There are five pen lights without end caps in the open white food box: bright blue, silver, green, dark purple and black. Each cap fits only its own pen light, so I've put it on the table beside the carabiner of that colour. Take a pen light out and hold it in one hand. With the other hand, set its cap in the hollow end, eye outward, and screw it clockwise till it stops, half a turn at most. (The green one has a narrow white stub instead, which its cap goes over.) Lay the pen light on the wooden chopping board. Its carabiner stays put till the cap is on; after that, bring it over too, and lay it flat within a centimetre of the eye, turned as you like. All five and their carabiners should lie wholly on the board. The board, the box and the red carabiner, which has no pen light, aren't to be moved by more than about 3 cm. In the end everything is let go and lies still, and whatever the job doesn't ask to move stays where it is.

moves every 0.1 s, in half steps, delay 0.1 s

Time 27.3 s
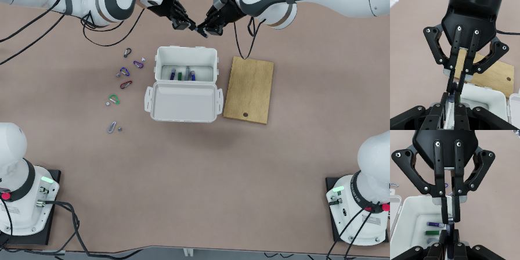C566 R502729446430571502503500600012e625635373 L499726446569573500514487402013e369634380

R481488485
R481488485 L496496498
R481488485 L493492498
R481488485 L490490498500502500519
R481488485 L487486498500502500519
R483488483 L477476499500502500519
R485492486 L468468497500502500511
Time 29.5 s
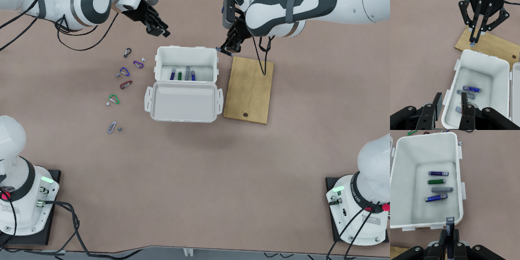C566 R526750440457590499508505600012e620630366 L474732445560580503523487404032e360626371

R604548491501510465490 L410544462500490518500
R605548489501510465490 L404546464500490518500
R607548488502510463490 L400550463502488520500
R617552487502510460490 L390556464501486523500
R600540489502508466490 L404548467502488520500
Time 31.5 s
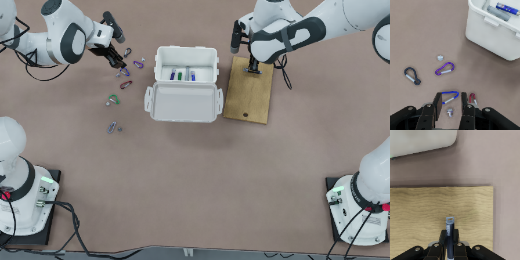C566 R552771435496600498518503598012e611630365 L432763435534593513547495412032e364621364

R530520516505502490490 L446510478505492517500
R529518517505502490490 L453508480505494514500
R529516517505504493490 L459508480502496511500
R529516517505504493490 L460510482504496510500
R529514517505504493490 L463510482502498509500
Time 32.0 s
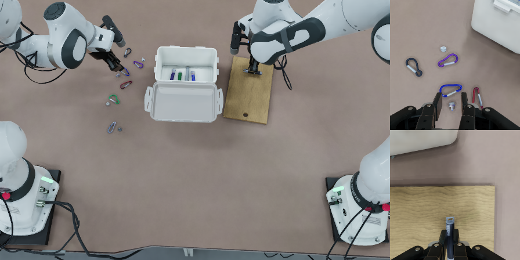C566 R553772435497600498518502598012e611631365 L430767435530594514549498413032e367621364

R525514516505502493490 L466508482502498509500
R514510509 L470504481501498507500
R504506504 L471502483502498506500
L471500483
R497498500 L471500483
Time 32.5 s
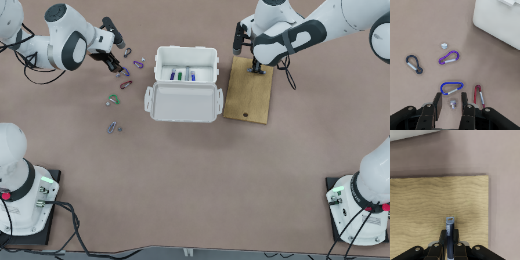C566 R556774437500600500519500598012e611632366 L429767435529595515549499413032e368621364

R499496501 L471500483
L473498484
L478494490
L485490495
R503498497 L490490498
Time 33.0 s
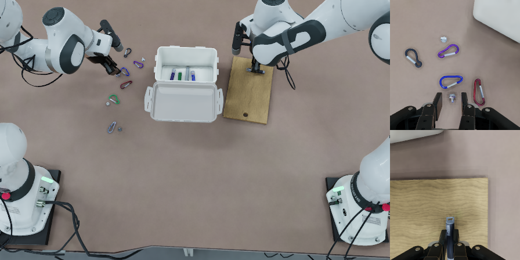C566 R555774437500600500519500598012e611632366 L426768432527595516550500413032e368621363

L494492500
hold
hold
L504504499
L504504499
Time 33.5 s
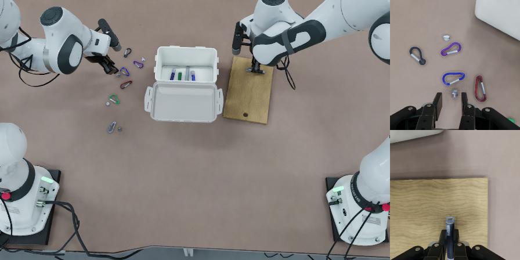C566 R555774437500600500519500598012e611632366 L425767432526595517550502413032e369619361

L504504499
L504504499
L504504499
L504504502
L504504502
L505502503
L505502503
L504502504
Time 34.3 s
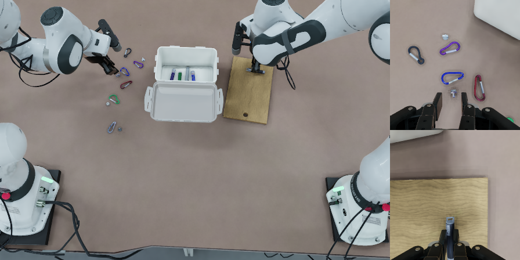C566 R555774437500600500519500598012e611632366 L425767432526595516550501413032e369619361

L504502504
L503504503
L504502504
R503498497500500500491 L504502504
R503504495 L504500504
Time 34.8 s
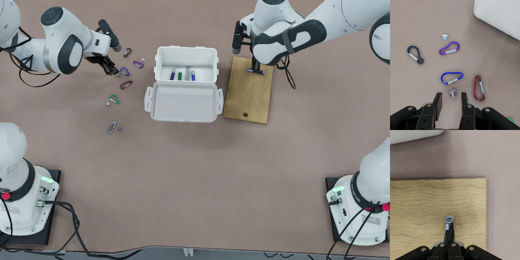C566 R556773437500600501519499598000e611631366 L425767432526595516550500413032e368620361

R502504496
hold
hold
hold
R500506500 L497514500500498500491
R500510500 L499530501500494500491
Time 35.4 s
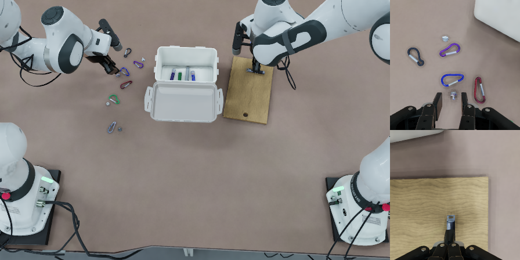C566 R556773437500600500519499598000e611631366 L426768432527595516550500413032e368621363

R500512500 L499544501500492500491
R500512500 L503554503500490500500
R500514500 L508550506500494500500
R500516500 L509542508
R500516500 L507530507
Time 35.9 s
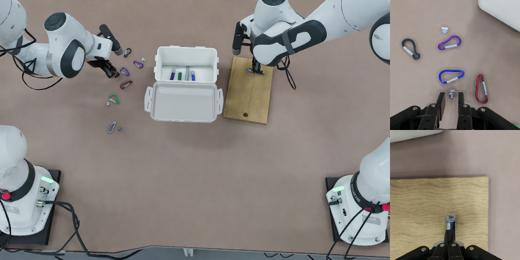C566 R556773437500600500519500598000e611631366 L425775432526595514553498415023e369624368

R500518500 L501520504
R500518500499500501522 L498512504
R500518500499500501522 L498504504506498500500
R500518500499500501522 L500500506506498500500
R500518500499500501509 L500500506506498500500
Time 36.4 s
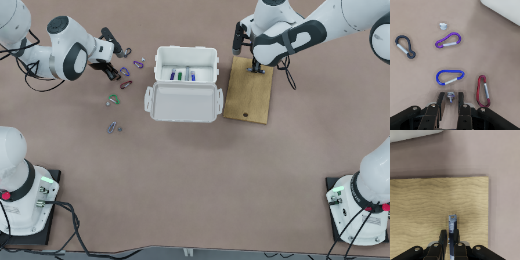C566 R556774436500600500519500598022e611631366 L425778432527595514553498415023e370626371

R498516504
R497516503
R497514503
R496514501
R496512501 L499500496
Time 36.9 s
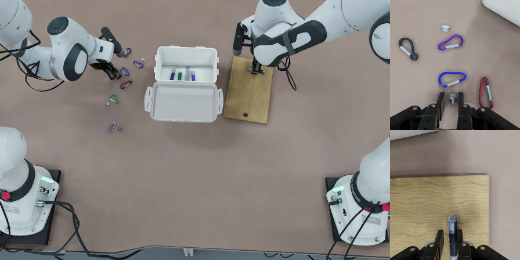C566 R556775436500600499519501598022e611632366 L426778433527595516554499416023e371626371

R494500508 L496500496
R494490511 L496498496
R494492511 L496498496
R495492510 L496498496
R495472507 L497498497
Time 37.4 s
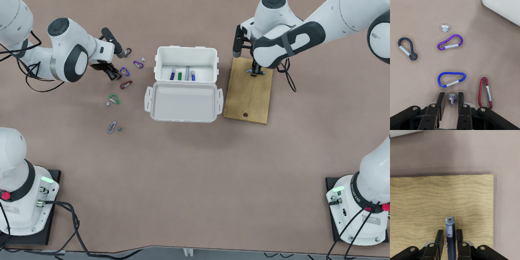C566 R556776436500600500519500598022e611633367 L426778432526595516554500416023e371626371

R497452503 L496496498
R485428498499508499500 L497496500
R475408490499516499500 L497496500
R477414483497518497500 L497496500
R461420474496530498500 L497496500
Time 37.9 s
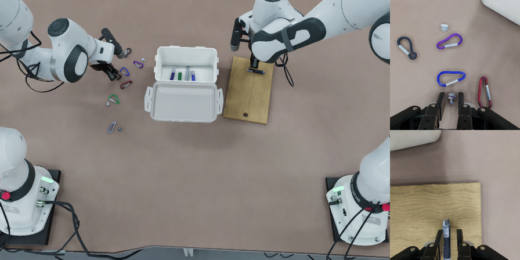C566 R553768440500600502522498597022e610631365 L426778432526595516554500416023e371626371

R445432468494542500500 L497496500
R428438465494550500500 L497496500
R417440464493554501500 L497496500
R414440466493556501500 L497496500
R417438469494556500500 L497496500
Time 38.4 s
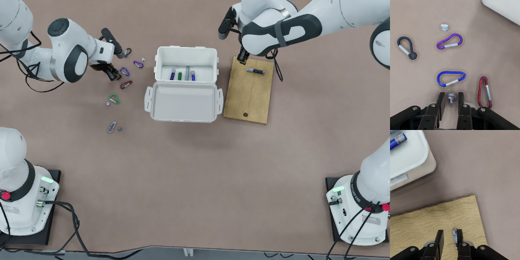C566 R541759438500600503547498588022e607629361 L426778432526595516554500416023e371626371

R419440472494558500500
R419440472494558500500
R418444474493558501500
R417446472493558501500
R411460475493556501500
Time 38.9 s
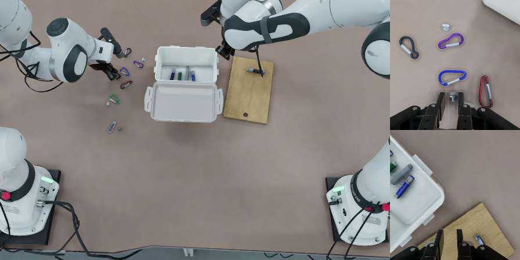C566 R527749436502600503574496567022e602630359 L425778432526595517554500416023e371626371

R405474474493556501500
R402498474491556502500
R401518476491556502500
R406538479491558502500
R412550479491558502500
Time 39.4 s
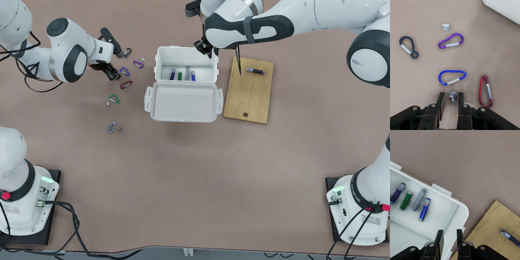C566 R511748434502600504592497539022e594635360 L425778432526595517554500416023e371626371

R419560481493556501500
R427562481493554501500
R446544484493538501500
R458542486494524502500
R469538490494514502500
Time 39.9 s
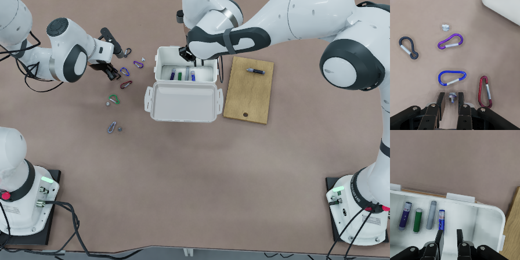C566 R502760432503600503599496513022e586643363 L425778432526595517554500416023e371626371

R477536489494510502500
R478526487496508504500
R478524487496506504500
R481518488496506504500
R482516486496506504500
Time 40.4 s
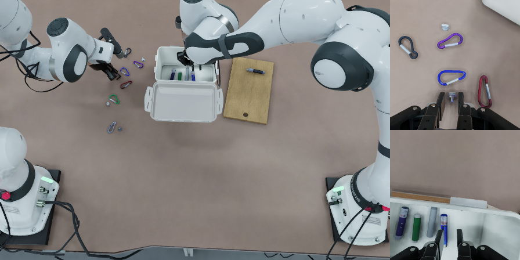C566 R501767432503600502599497512022e584648365 L425778432526595516554500416023e371626371

R484512488497506503500
R482510486497506503500
R482510486497506503500
R482512486497504503500
R484512488497504503500
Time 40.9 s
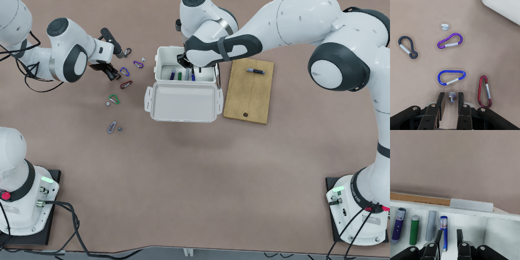C566 R500770432503600501599497511022e583649366 L425778432526595516554500416023e371626371

R485508489497504503500
R485502489497504503500
R484498491497504503500
R485494489
R485494489
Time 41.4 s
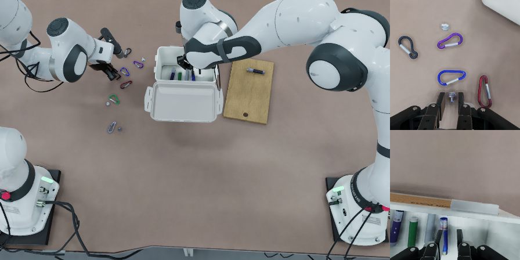C566 R500772432503600501599497511022e582650366 L425778432526595516554500416023e371626371

R487494488
R491496490
R496498493
hold
R504500499
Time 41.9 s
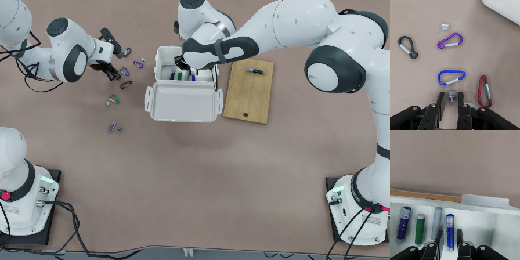C566 R498771431502600500600498510022e581650365 L425778432526595516554500416023e371626371

R506498500
R504498499
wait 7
R494514505500502503500 L501504501
R488532511500504506500 L501508501
R488538511500504506500 L501508501
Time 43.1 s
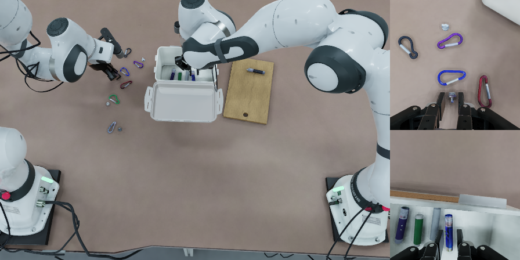C566 R498772431502600500600498509022e581651365 L425778432526595516554500416023e371626371

R487544512 L501510501
R488542511 L501512501
R491534508 L501514501
R492524509 L501514501
R492516509 L501516501
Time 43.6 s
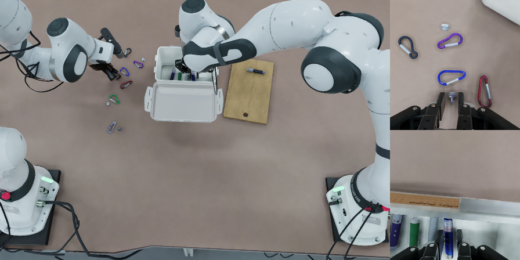C566 R498777431502600499600499508022e580653366 L425778432526595516554500416023e371626371

R491510511 L501518501
R491508511 L501518501
R492508509 L501518501
R494510508 L501518504
R497510505 L501518504
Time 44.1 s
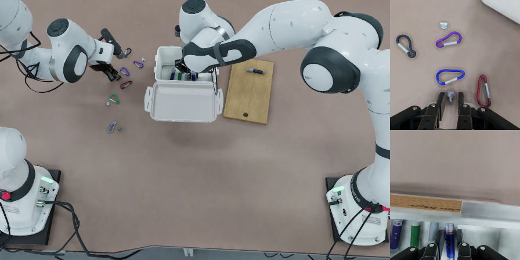C566 R498777432500600500600500508022e580654367 L425779431526595516554499416023e371626371

R497506503 L501518507
L501518507
L501520507
R497496500 L501518507501500501493
L502516506501500501493
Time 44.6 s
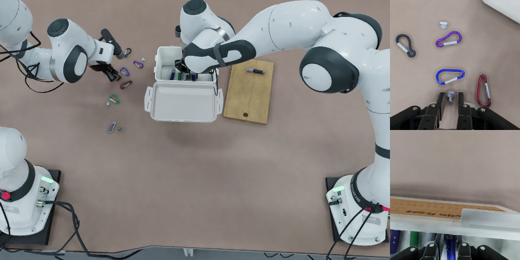C566 R497778432499600500600501508022e580654367 L425779432526595516554499416023e371626371

L501514504501500501477
L504512502501500501484
L504510502501500501485
L504508502501500501489
L503506503501500501489
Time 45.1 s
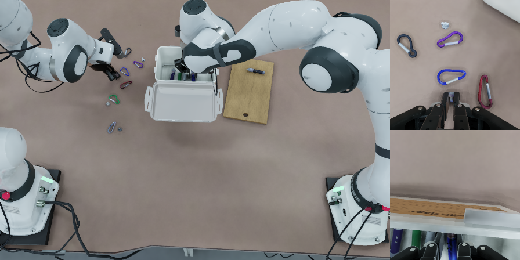C566 R497778432499600500600501508022e580654367 L425779432526595516554499416012e372626370

L503506503501500501489
L495476507495500510490
L488448511490500519490
L488448511492500518490
L481434517488500526490
L474432515484500536490
L458442522478500544490
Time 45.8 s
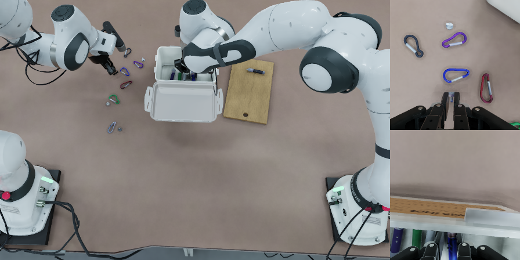C566 R497778432499600500600501508022e580654367 L422772433515599506554497416012e375622364

L454448533476500548490
L455476537476502548490
L458506537475502547490
L468532533473502548490
L478552533472502549490
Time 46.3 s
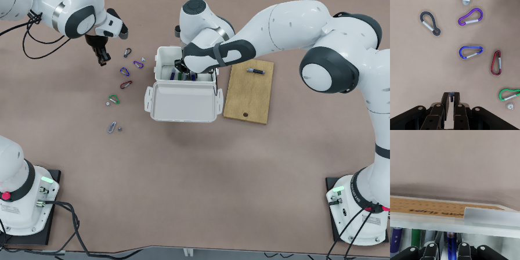C566 R497778432499600500600501508022e580654367 L412763436485598489555499416012e380623363

L488558532472502549490
L494558532472504549490
L497550532472504549490
L497542532473504551490
L497536532473506551490
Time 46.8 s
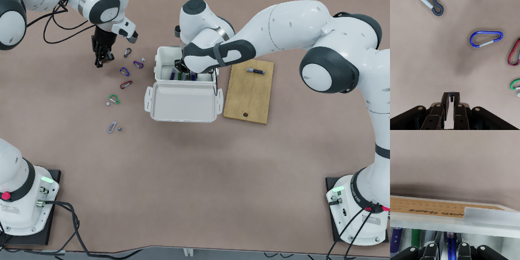C566 R497778432499600500600501508022e580654367 L408769437458585469556497417012e390636376

L497534532473506551490
L501538531479506543490
L504542529485506535490
L504540526490506525490
L504536523495506518490
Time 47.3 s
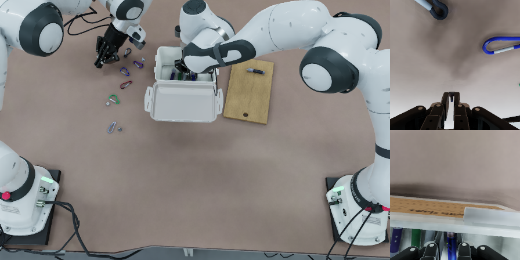C566 R497778432499600500600501508022e580654367 L407773438440567457556497417012e399653385

L504530520499506511490
L506526519501506507490
L505522514502506506490
L503518513502508506490
L504516510502508506490
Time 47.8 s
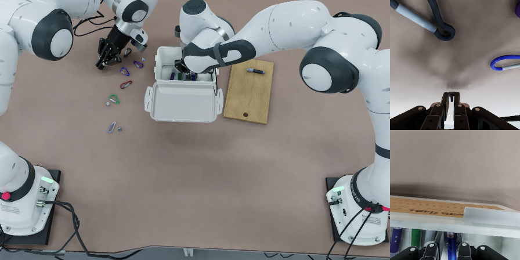C566 R497778432499600500600501508022e580654367 L407775439438565456556498417012e401659387

L504514510502508506490
L504514510502508506490
L504514510502508506490
L504514510502508506490
L505514509501506504490
L505512506
L502508506
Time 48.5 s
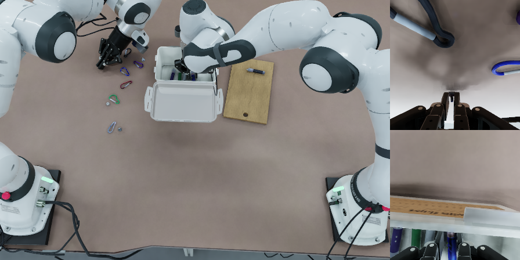C566 R497778432499600500600501508022e580654367 L408777440435564458554500416012e403660387

L498502504
L497498503
L497496503
hold
hold
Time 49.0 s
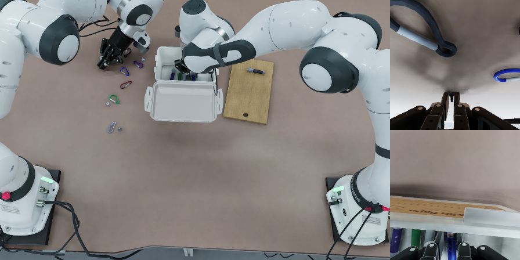C566 R497778432500600500600500508022e580654367 L408777441435564459554501416012e404662387

hold
hold
hold
hold
L502500496
L502500496
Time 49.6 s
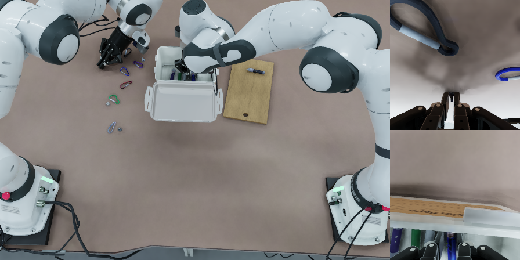C566 R497778432500600500600500508022e580654367 L407777441435564459554500416012e404662387

L503500495
L503500495
L502498496
L500498497
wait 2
L500502497
L500504497
L500506497
L500506497
L500508497
L500510497
L500510497500500500517
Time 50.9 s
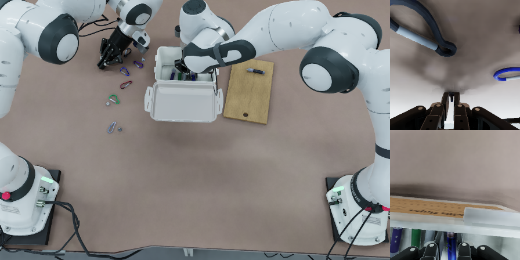C566 R497778432500600500600500508022e580654367 L408778441435564458554499416012e404662388

L500510497500500500517
L499510499500500500517
L499510499500500500509
L499510499
L499510499
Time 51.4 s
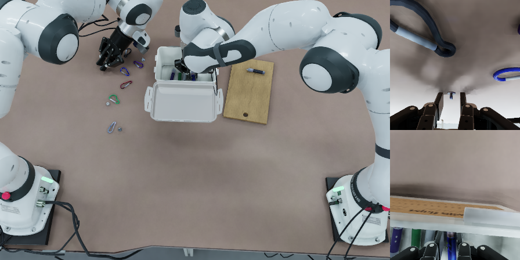C566 R497778432500600500600500508022e580654367 L408778441435564458554499416028e404662387

L511488506
L523466517
L520450514506498498500
L516436512509496495500
L508446506521492487500
L501458499530486479500
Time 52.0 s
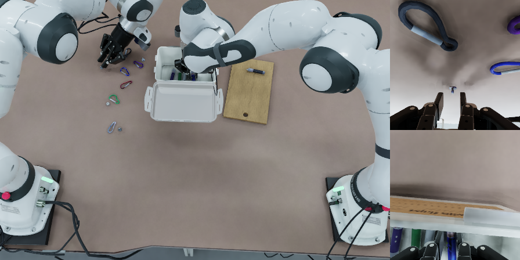C566 R497778432500600500600500508022e580654367 L410773444437566460554501416028e402658386

L496474490539480471500
L491482478540476467500
L492484470538472464500
L492484467538472464500
L495486467536472463500
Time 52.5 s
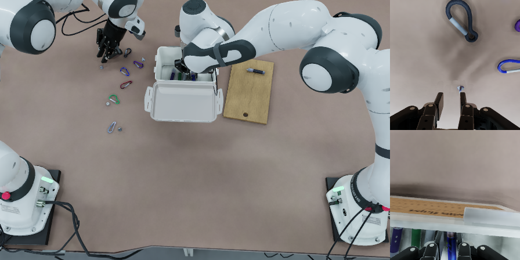C566 R497778432500600500600500508022e580654367 L409772446454584472563509423028e394643380

L498486470536470463500
L500486470535470461500
L500486473535468461500
L499486474532468461500
L499484477531468459500
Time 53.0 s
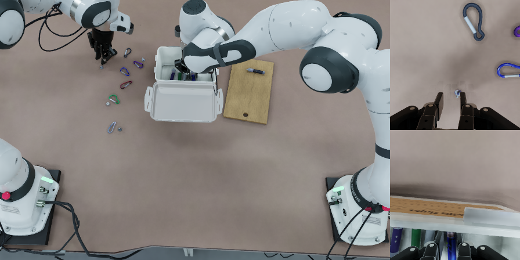C566 R497778432500600500600500508022e580654367 L409773445478597487575508435028e385630372

L497486479528470462500
L495488483525472465500
L497492484517480474500
L497496487509488484500
L501500492506494492500
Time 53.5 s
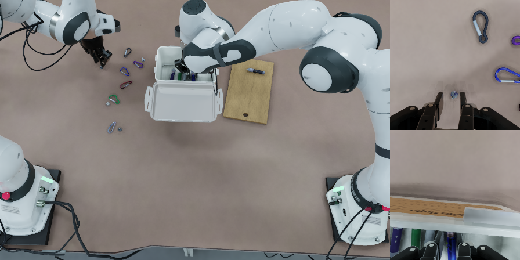C566 R497778432500600500600500508022e580654367 L408774442497600498585501447028e379625367

L503500497503496495500
L504496499503496495500
L504496502503496495500
L503494503503496495500
L503494503503496495500
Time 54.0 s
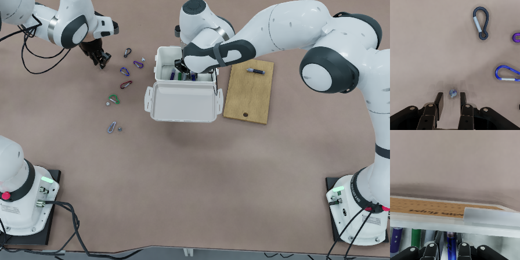C566 R497778432500600500600500508022e580654367 L408775442498600498585501447028e379625367

L503494503503496495500
L503494503502496496500
L500494500
L500494500
L497494500
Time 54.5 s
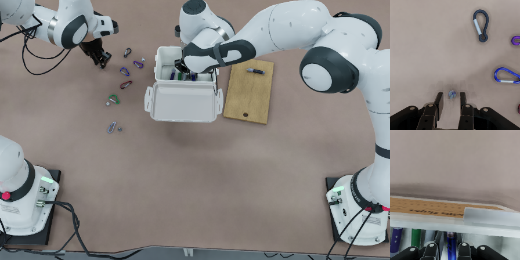C566 R497778432500600500600500508022e580654367 L409775442500600499586500448028e379625367

L497494500
L496496498
L499496499
L499496499
hold
